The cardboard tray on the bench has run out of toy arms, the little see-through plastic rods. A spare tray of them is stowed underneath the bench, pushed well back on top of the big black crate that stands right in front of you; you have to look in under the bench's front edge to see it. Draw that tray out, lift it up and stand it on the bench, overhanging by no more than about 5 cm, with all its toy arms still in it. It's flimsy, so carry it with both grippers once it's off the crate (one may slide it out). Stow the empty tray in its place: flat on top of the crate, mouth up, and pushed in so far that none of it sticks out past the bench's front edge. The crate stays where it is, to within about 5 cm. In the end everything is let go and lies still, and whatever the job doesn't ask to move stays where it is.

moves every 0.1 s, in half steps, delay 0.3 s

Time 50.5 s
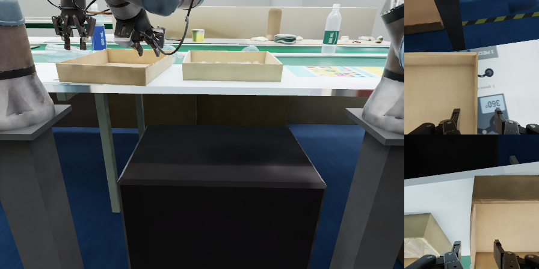C524 R460537468513569571402500517047 L396538489496597477402501517049

R502550498 L500550496
R502540498 L500542496
R502536498 L500538496
R502534498 L500534496
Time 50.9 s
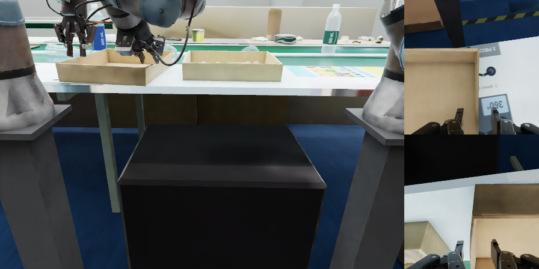C524 R460542468513568572402500517040 L396543489496597476402501517040

R502528500 L500530496
R502524500 L500524496
R502516500500500500460 L500518496500500500460
R502510500500500500460 L500512496500500500460
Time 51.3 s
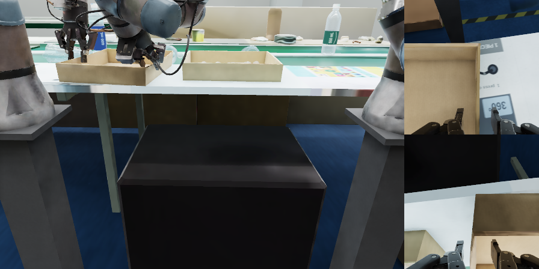C524 R460546468513568572402500517040 L396547489496597476402501517040

R502506500500500500460 L500506498500500500460
R502504500 L500504498
R502502500500500500471 L500502498500500500470
R502502500500500500485 L500502498498500500485
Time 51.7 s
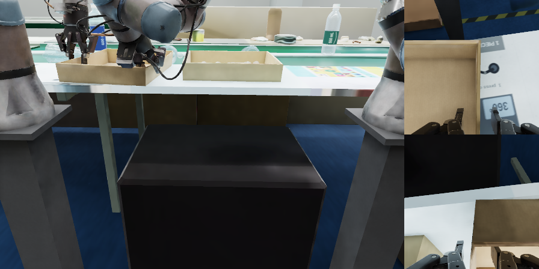C524 R460549468513568572402500517034 L396550488496597476402501517035

R502500498498500500493 L504502496498500500492
R502500498498500500493 L504502496498500500492
R502500498498500500493 L504502496498500500492
L504500496
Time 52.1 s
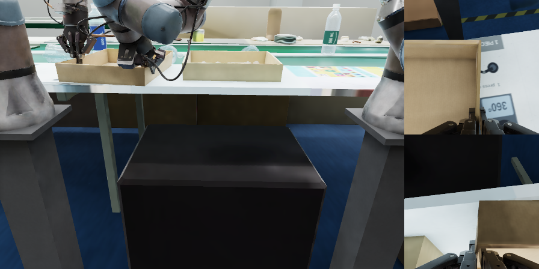C524 R461549468513568572402500517006 L396550489496597477402500517007

L502500496
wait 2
R500486498 L502488496
R500474496 L502476496
R502450492 L503452490
R503430488 L505430488
R513416479 L513416479
R520410469 L522410469
R537410454 L539410454
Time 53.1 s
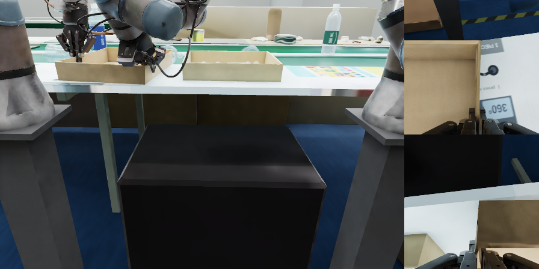C524 R461547467513569572402500517006 L396548488496597476402500517007

R551412439 L553414439
R551428441 L553428441
R547444447 L547446445
R540456456 L539458454
